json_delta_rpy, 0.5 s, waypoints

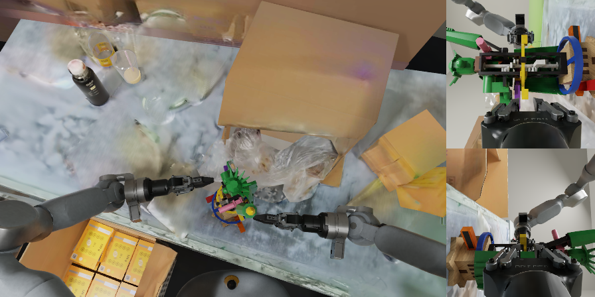R 301 -67 162, 14 99 -1, 2 1 100, 24. L 417 64 154, 10 -99 -1, -1 1 -100, 25. Camera 151 36 1158, 34 -1 -94, -4 -100 0

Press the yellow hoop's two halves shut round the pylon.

{"right": {"position": {"x": -1.9, "y": 9.0, "z": -8.9}, "rotation": {"roll": 0.8, "pitch": -1.4, "yaw": 0.0}}, "left": {"position": {"x": -0.1, "y": -0.2, "z": 0.0}, "grip": 0.23}}
